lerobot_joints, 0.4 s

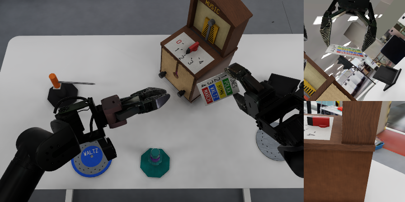R joints 0 -36 0 -118 -123 16 -49, 530 -210 189, 76 36 -54, -41 -39 -83, 83. L joints -15 28 -23 -100 -117 -33 32, 475 -32 215, 36 -93 2, 73 27 -63, 26. Camera 139 -4 858, 44 1 -90, 0 -100 -1
{"right_j1.pos": -0.3, "right_j2.pos": -35.7, "right_j3.pos": 0.1, "right_j4.pos": -117.8, "right_j5.pos": -122.8, "right_j6.pos": 15.5, "right_j7.pos": -49.2, "right_grip.pos": 89, "left_j1.pos": -15.5, "left_j2.pos": 28.1, "left_j3.pos": -22.6, "left_j4.pos": -100.4, "left_j5.pos": -117.2, "left_j6.pos": -32.6, "left_j7.pos": 32.1, "left_grip.pos": 27}

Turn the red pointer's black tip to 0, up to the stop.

{"right_j1.pos": -7.8, "right_j2.pos": -43.4, "right_j3.pos": 3.1, "right_j4.pos": -110.2, "right_j5.pos": -117.9, "right_j6.pos": 21.7, "right_j7.pos": -50.2, "right_grip.pos": 45, "left_j1.pos": -15.6, "left_j2.pos": 20.3, "left_j3.pos": -18.5, "left_j4.pos": -97.4, "left_j5.pos": -104.1, "left_j6.pos": -39.7, "left_j7.pos": 17.6, "left_grip.pos": 27}
